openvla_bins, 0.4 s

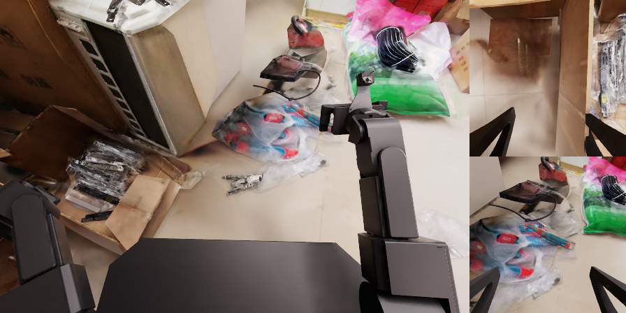R 287 -122 555, 8 -46 89, 99 -3 -11, 99. L -521 159 538, -49 43 76, 35 -70 62, 70. Base. Camera 794, 2 -50 -86

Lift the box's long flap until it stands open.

128 128 128 128 128 128 252 127 133 124 131 130 127 178 128 128 128
